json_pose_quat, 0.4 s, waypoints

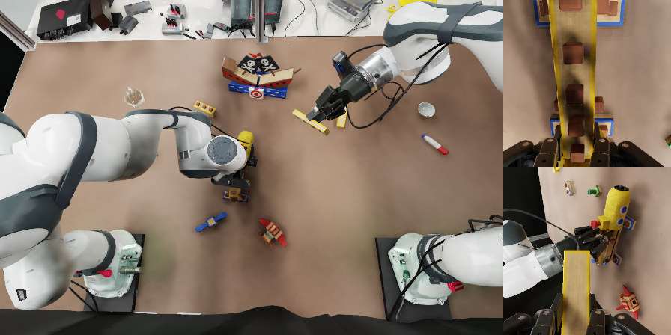R 382 -153 289, -45 77 -45, 1 -50 -86, 31. L 324 82 66, 26 -4 -97, 16 99 0, 32. Camera 10 0 946, 31 4 -95, 1 -100 -4
{"right": {"position": [0.382, -0.153, 0.289], "rotation": [0.484, -0.844, -0.119, 0.198], "gripper": 0.031}, "left": {"position": [0.324, 0.082, 0.066], "rotation": [0.131, 0.082, 0.988, -0.009], "gripper": 0.032}}

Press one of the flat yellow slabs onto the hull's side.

{"right": {"position": [0.376, -0.125, 0.272], "rotation": [0.484, -0.844, -0.119, 0.199], "gripper": 0.000}, "left": {"position": [0.326, 0.080, 0.101], "rotation": [0.133, 0.082, 0.988, -0.007], "gripper": 0.000}}
